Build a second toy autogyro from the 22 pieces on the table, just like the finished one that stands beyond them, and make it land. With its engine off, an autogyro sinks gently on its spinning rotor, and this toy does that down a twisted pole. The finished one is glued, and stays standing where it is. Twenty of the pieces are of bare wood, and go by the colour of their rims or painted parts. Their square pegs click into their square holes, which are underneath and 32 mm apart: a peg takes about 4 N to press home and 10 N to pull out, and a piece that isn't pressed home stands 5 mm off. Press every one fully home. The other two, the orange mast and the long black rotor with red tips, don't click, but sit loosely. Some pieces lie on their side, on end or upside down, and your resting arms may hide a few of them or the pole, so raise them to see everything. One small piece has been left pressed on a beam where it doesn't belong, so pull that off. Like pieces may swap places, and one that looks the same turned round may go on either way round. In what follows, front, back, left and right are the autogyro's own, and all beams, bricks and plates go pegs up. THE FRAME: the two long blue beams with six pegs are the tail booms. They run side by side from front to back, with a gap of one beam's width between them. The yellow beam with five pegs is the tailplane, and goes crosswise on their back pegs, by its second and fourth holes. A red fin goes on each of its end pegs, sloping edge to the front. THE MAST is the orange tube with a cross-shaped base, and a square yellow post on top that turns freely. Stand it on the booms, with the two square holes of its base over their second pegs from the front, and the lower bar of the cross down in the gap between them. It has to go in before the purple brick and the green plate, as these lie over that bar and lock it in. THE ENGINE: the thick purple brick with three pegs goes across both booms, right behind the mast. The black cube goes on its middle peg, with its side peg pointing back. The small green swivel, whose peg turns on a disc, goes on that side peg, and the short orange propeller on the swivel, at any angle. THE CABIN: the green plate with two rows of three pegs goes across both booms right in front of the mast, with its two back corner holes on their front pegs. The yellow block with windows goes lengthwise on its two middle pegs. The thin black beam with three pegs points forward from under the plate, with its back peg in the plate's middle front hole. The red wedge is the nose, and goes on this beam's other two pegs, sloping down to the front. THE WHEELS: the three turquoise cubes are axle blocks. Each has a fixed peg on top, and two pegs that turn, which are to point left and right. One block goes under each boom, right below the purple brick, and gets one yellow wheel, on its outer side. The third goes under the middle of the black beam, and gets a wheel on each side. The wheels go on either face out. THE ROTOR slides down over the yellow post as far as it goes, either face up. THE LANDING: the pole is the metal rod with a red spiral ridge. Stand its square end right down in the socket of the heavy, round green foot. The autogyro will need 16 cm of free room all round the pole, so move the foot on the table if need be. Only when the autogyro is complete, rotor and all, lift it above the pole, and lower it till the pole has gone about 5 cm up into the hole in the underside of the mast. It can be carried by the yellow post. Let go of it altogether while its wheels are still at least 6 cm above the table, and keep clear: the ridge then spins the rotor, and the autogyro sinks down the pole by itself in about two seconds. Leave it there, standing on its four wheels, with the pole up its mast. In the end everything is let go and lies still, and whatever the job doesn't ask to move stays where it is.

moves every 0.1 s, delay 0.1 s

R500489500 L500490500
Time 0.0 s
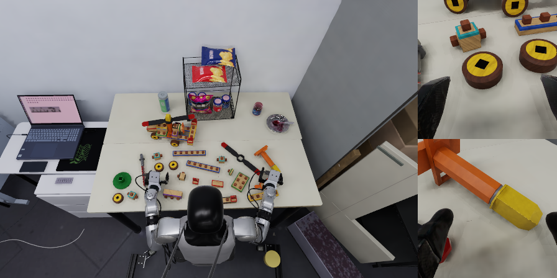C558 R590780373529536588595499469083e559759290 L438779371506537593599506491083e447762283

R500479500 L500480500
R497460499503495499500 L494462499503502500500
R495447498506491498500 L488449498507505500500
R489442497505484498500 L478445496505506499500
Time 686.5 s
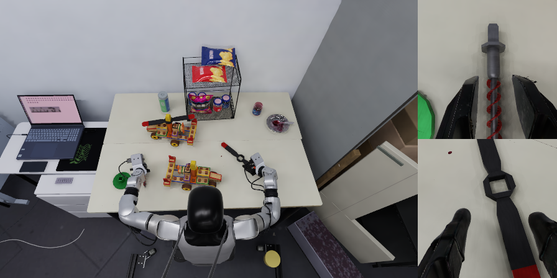C558 R558776383455563564583501556051e572743309 L413777380482569570597499526030e424729305

R510507501499505499500
R509507500499504499500
R507505499499503499500
R505503498
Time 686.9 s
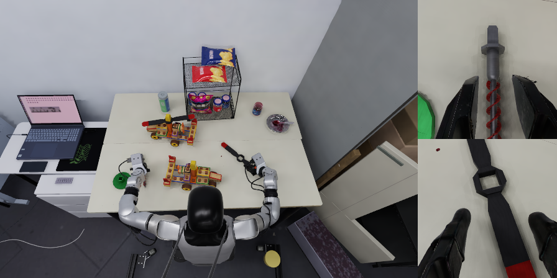C558 R560778383459563566585501552051e571744309 L413776380482569570597499526030e424729305

R504503498
R502504497
R502503498
R502503498
R502503498
R502502498
R501502499
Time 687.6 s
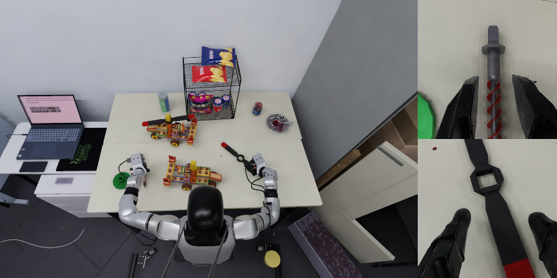C558 R561778383460563567586500551051e571744309 L412776380481569570597499526030e424729305

hold
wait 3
L499507505
L497513511
L493516515
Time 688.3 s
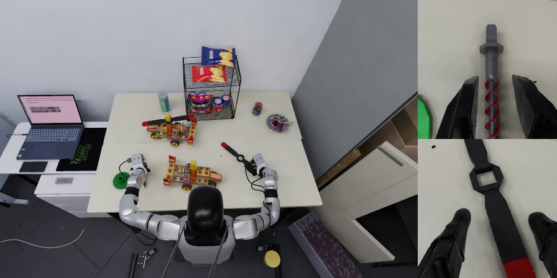C558 R561778383460563566586501551051e571744309 L413778381483569570597499525030e424730306

L489515514
L489514512
L490512510
L491508507
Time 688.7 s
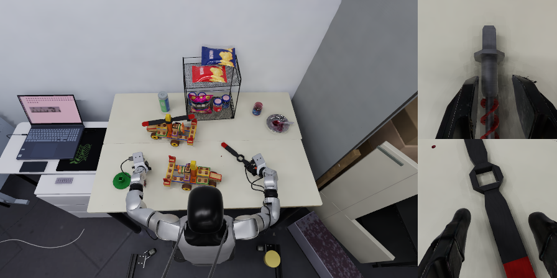C558 R561779383460563566586501551051e571744309 L412784386483569570597498526030e429734312

L493505505
L495501503
L497500503
L499498502
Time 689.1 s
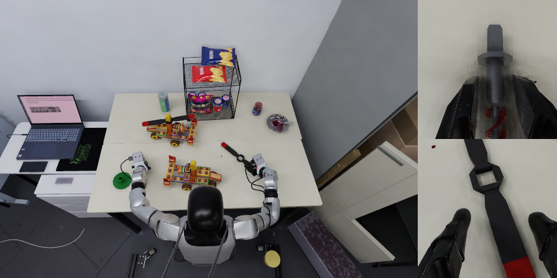C558 R561779383460563566586501551051e571744309 L411786388482569570596499526030e431735315

L499498502
L500497502500501500469
L500497502500501500469
L499498501500500501483
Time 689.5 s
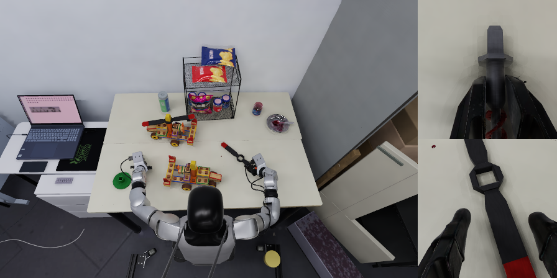C558 R561779383460563566586501551051e571744309 L411786388482569570597499526016e432735315

L498499500500500501485
L499499501500500500485
L500499501500500500485
L499489501
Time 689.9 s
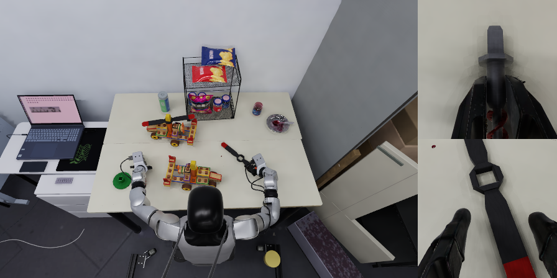C558 R561779383460563566586501551051e571744309 L410786388482569570597499526016e431735315

L501479500
L502473499501508502490
L503472498502516503490
L502476496502520507490
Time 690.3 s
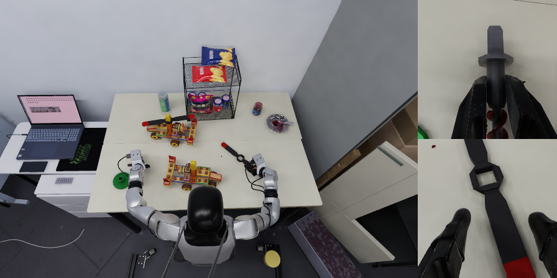C558 R561779383460563566586501551051e571744309 L409779388483568571598502522016e429731313

L501481493501521510490
L501484493502520511490
L500484494502519512490
L499486494502519513490
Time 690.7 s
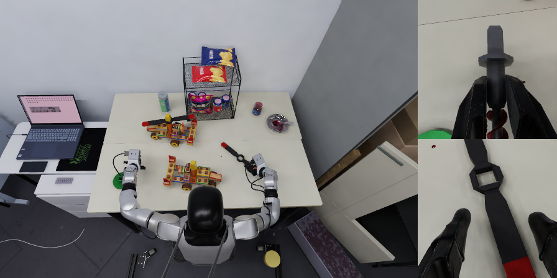C558 R561779383460563566586501551051e571744309 L408771385493565575599513498016e425726309

L498486494502518514490
L497488493501517515490
L497488493500517515490
L496489493499516516490
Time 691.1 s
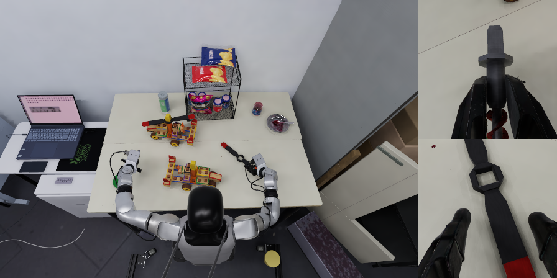C558 R561779383460563566586501551051e571744309 L407766383498563577593530478016e423723305

L495490493499515517490
L495490493499515517490
L495490493498515517490
L495491493497514517490
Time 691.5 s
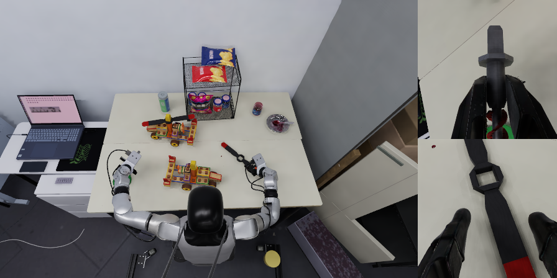C558 R561779383460563566586501551051e571744309 L406763381500565576579546460016e422720303

L495490494497513517490
L494491493496513518490
L494491493495512518490
L494492492494512518490
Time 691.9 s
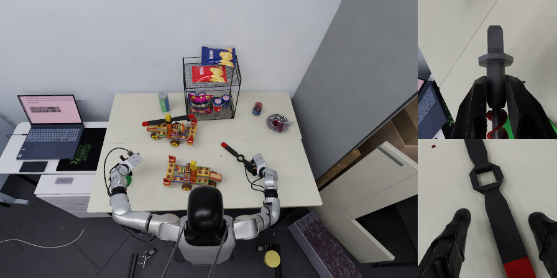C558 R561779383460563566586501551051e571744309 L404760378499568573560559446016e421717302

L493493492493511518490
L492494492492510518490
L492495492491510518490
L492496491491509518490
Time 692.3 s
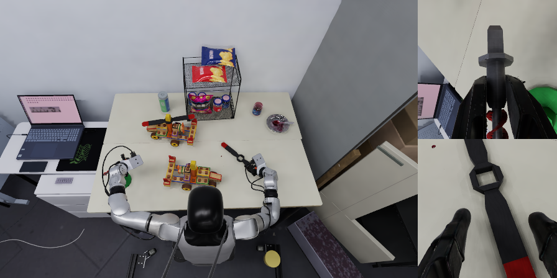C558 R561779383460563566586501551051e571744309 L403757376494574567537564433016e421714301

L491496491490508518490
L492497491490508518490
L491497491489507518490
L491498490488506518490
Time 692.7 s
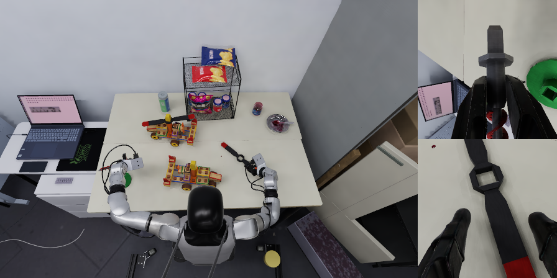C558 R561779383460563566586501551051e571744309 L401756373485579559515561422016e421712301

L491497491488505519490
L490498490488504519490
L489499490488503519490
L489500490487502518490
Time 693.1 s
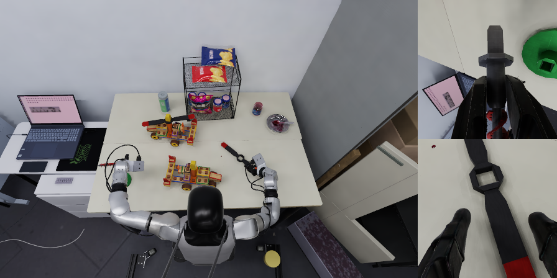C558 R561779383460563566586501551051e571744309 L399755370472583548496549413016e422711302

L489500490486500518490
L490503490486499518490
L490504490487498518490
L489505491488499518490
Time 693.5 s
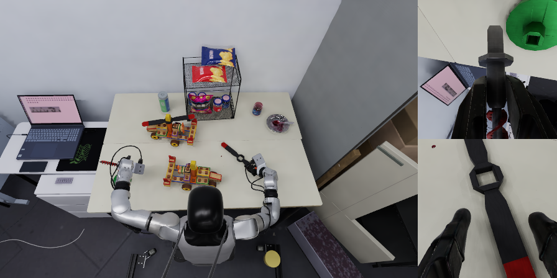C558 R561779383460563566586501551051e571744309 L396756366455582535485531406016e422712304

L490506493489500519490
L490509494489498519490
L490511494490497518490
L491509495493496513490
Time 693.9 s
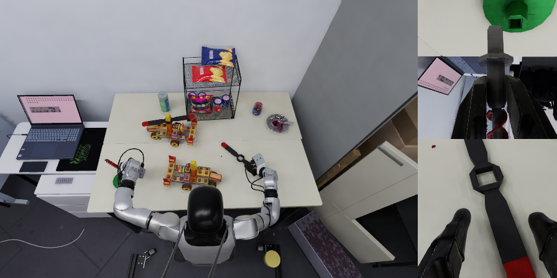C558 R561779383460563566586501551051e571744309 L394759363438575523480513403016e423714307

L491507494495494508490
L492506493496493504490
L493507493497493502490
L494506493497493502490
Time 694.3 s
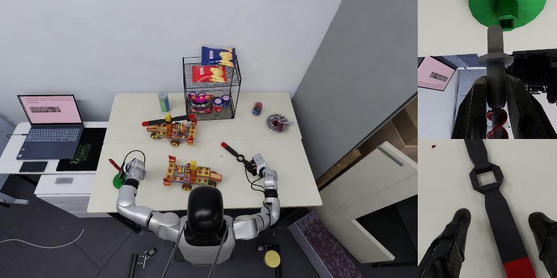C558 R561779383460563566586501551051e571744309 L392762362431571515483505402016e424716310

L495507493497493502490
L494507493497494502490
L495505494498495502490
L496503496499496502490
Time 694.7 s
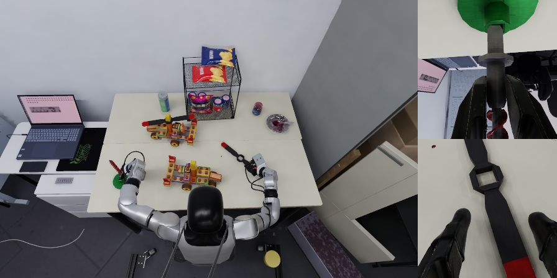C558 R561779383460563566586501551051e571744309 L392765360430570509488501401016e425718311

L497501498
L497501498
L497501498
L497501499
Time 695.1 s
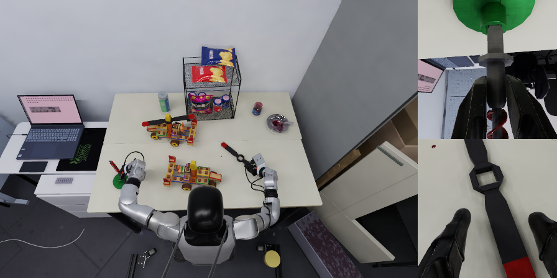C558 R561779383460563566586501551051e571744309 L391765360429570507490500401016e425718312

L498500499
hold
hold
hold
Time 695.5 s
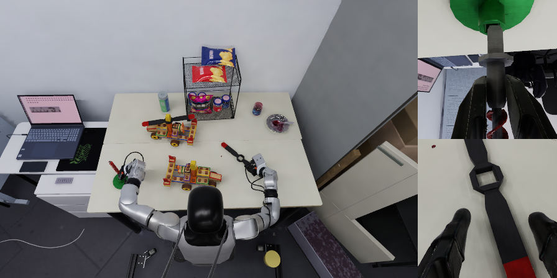C558 R561779383460563566586501551051e571744309 L391765360428569506491500400016e425719312

hold
L495501501
L490502502
L489502501
L491502501
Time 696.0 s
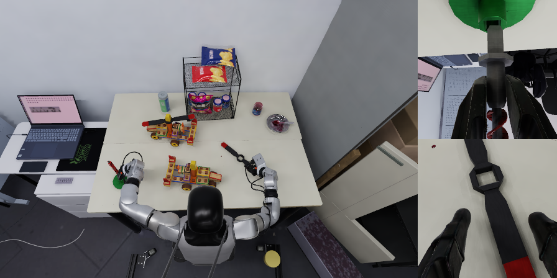C558 R561779383460563566586501551051e571744309 L389765360428569506491500400016e425719312

L495502501
L498503500
L500503500
L500504500
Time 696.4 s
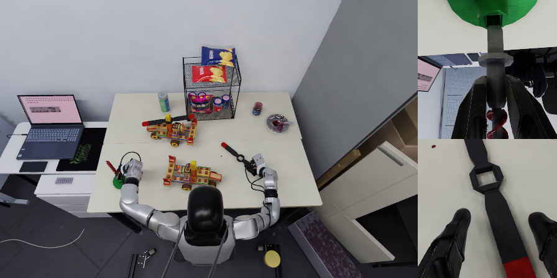C558 R561779383460563566586501551051e571744309 L387766360428569506491500400016e426719313

L500506499
L499506498
L499506499
L499505499
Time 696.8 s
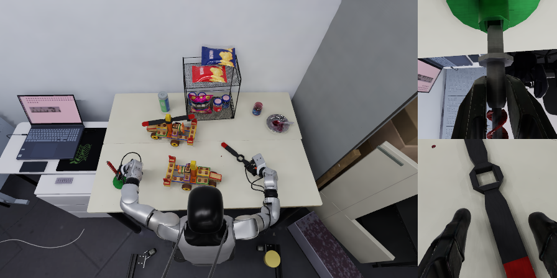C558 R561779383460563566586501551051e571744309 L387767360428569506491500400016e426720313

L499506499
L500506498
L500506498
L499506499
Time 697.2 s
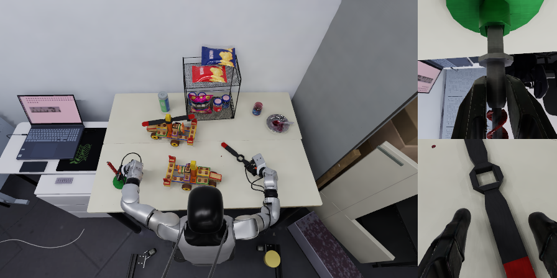C558 R561779383460563566586501551051e571744309 L387769360428569506491500400016e426721313

L500506500
L500506499
L500506498
L501507499
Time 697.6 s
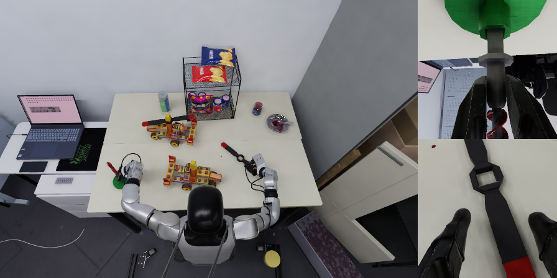C558 R561779383460563566586501551051e571744309 L386770360428569506491500400016e426722313

L501507499
L500508499
L501509499
L501510499
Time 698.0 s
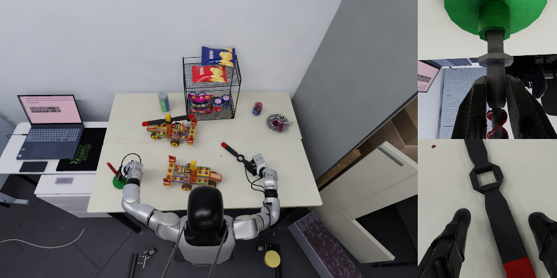C558 R561779383460563566586501551051e571744309 L386770360427568506492501400016e427722314

L502511498
L502510498
L502508498
L502507498
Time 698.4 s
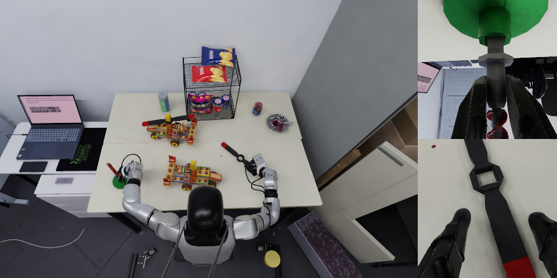C558 R561779383460563566586501551051e571744309 L386772361427568507492501400016e427723314

L502507498
L502507498
L502506498
L502505498
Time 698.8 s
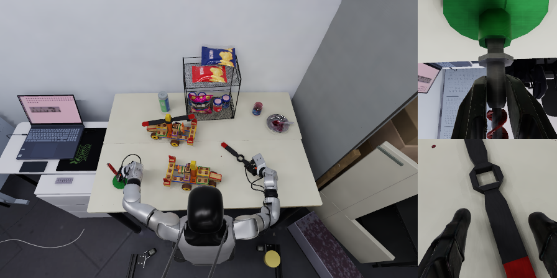C558 R561779383460563566586501551051e571744309 L386772361427568507492501400016e427723314

L502504499
L502503499
L502503499
L502502499
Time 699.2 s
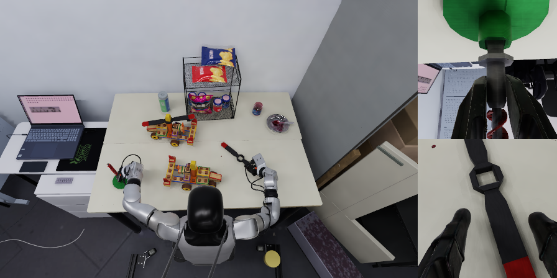C558 R561779383460563566586501551051e571744309 L386773361427568507492501400016e427723314

L502502499
hold
L497494502
L496493502
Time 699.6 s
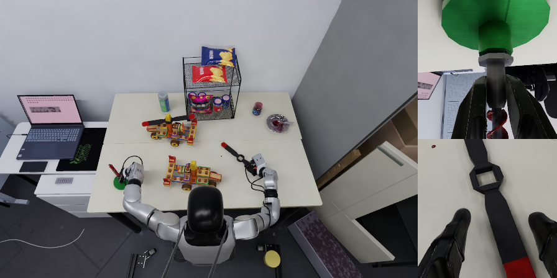C558 R561779383460563566586501551051e571744309 L387775360429570506490498400016e427724314

L497494502
L498495502
L498495502
L498496502
L498497501
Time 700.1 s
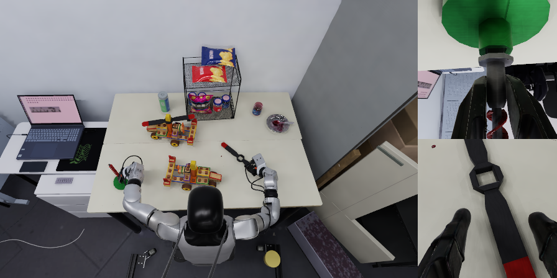C558 R561779383460563566586501551051e571744309 L387774360429570505491499400016e427724314

L498498501
L499498501
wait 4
R500506502500499500500 L499502500
R500513505 L499505500
R498518508 L499507500
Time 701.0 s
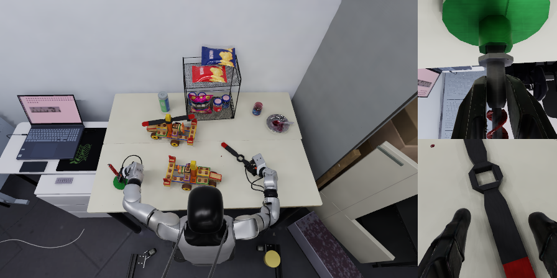C558 R561780383460563566586501551051e571744309 L386774360428570506491500400016e427724314

R496519509 L501508499
R496516508 L501507498
R497514507 L502506498
R498511505 L502506498499500499514
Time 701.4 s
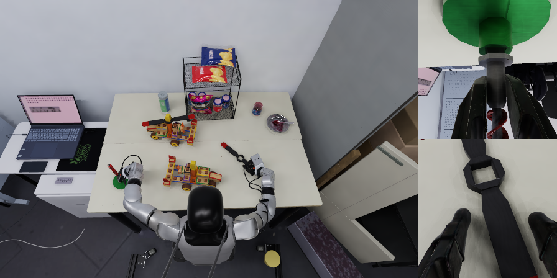C558 R560786386460563566586501551051e567745313 L386774360428569506492501400016e428724315

R498508504 L502506498498500499515
R498505502 L509498497498500499512
R498503502 L516489496
R498502501 L525479502502501497500
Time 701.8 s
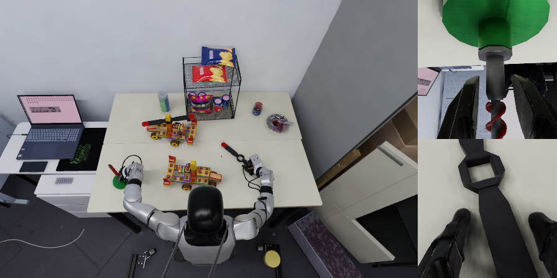C558 R560788388460563567586500551051e566745315 L387774360428569506493500400029e427723314

R498502500 L529473509506501495500
R498502499 L525478509506500495500
R498502499499499500460 L523482512509499493500
R498502499499499500460 L520485514511499492500
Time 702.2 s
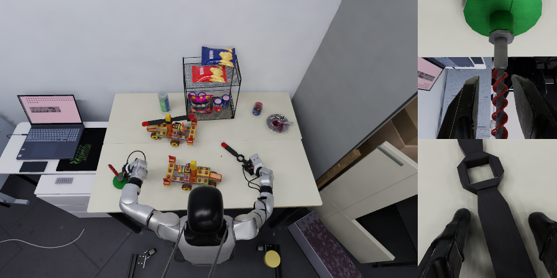C558 R560788388460563567586500551044e565745315 L394765362430571510493507400029e426719312

R498502499499499500463 L518485515512499491500
R501502499499500500473 L514490511508499493500
R501502498499500500473 L509495506504500496500
R500502498499500500473 L505499503
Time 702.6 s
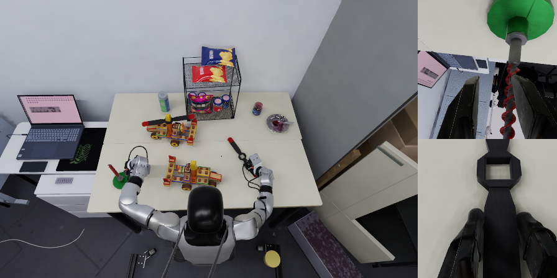C558 R559788388459563566585500552028e565745315 L398761366435574516496518402029e425717312

R500498499 L505500502
R500494499 L504500502
R500490499 L504500502
R501488500 L503500501
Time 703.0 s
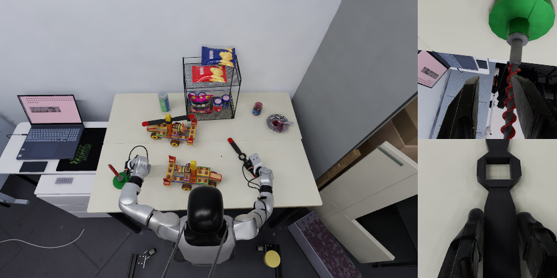C558 R559788388460564565585501552028e566745315 L398761366435574517496518402029e425717312

R500486501 L503500501
R499484503503499501490 L502500501
R499483504504499501490
R500482505504500501490
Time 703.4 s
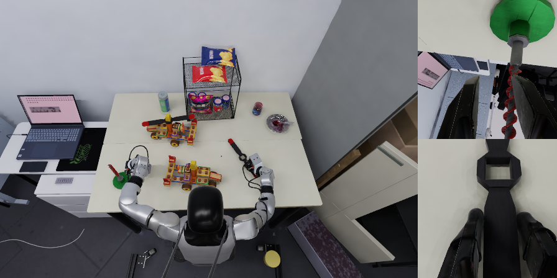C558 R559786386460566564585501552028e567744314 L399761366436575517496519402029e425717312

R500484505503500501490
R500487505503500501490
R500489505503500501490 Le501495502
R499489506504500501490 Le501495502
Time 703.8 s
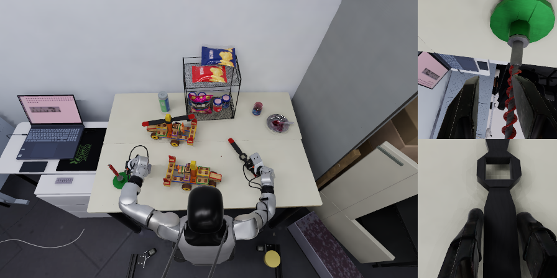C558 R559784386460566563586502552028e568744314 L399760367436575517495519402029e425717312

R499489506504500501490 L499502498
R500489506504500501490 L497503496
R500491505503499501490
R500494503
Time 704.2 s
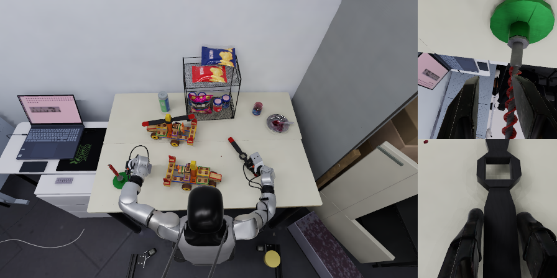C558 R559783387460565565586501552028e568744314 L399761366436575517496519402029e426716313

R500497502
hold
hold
hold
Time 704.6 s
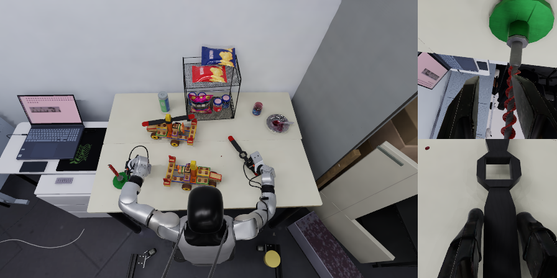C558 R559782388459564565585501552028e568743314 L399761366436575517496518402029e426716312

hold
hold
L509491510507500495520
L518483520514500491520
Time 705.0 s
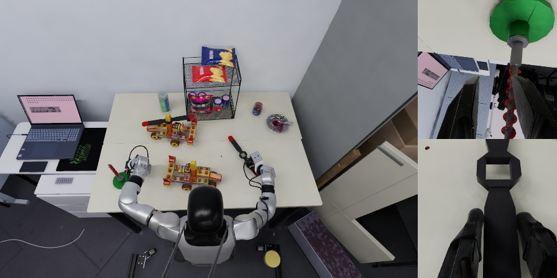C558 R559782388459564565585501552028e568743314 L399760366436575518496519402033e426716312

L516486517512500492512
L517486516512499491500
L521483519515499489500
L525480521518499486500
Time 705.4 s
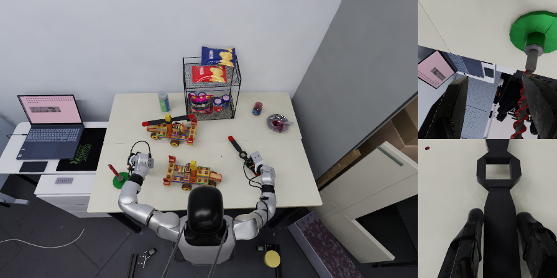C558 R559782388459564565585501552028e568743314 L405755372444577528499534406049e426715313

L527480520518500485500
L527480517517500484500
L526480515517499483500
L525481513516499482500
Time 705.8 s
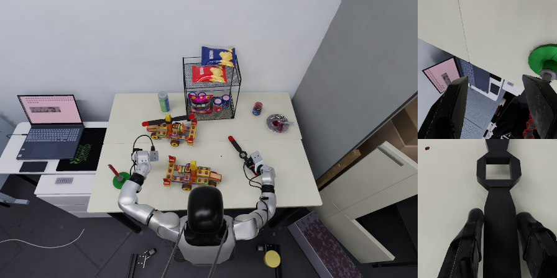C558 R559782388459564565585501552028e568743314 L413749379457579544508552415049e426714313

L525482511515499482500
L523484507514499481500
L523485505514499480500
L523486503513499479500
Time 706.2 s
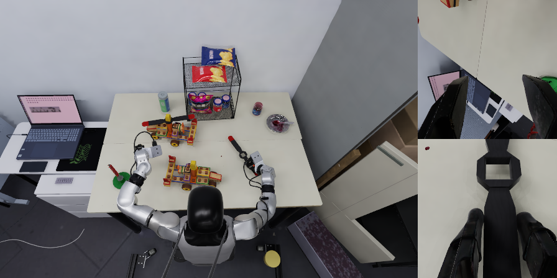C558 R559782388459564565585501552028e568743314 L421743382473577558522563426049e425714311

L524486503512500479500
L522486501512500479500
L521486500511500479500
R497491499500498500490 L521486498511501478500
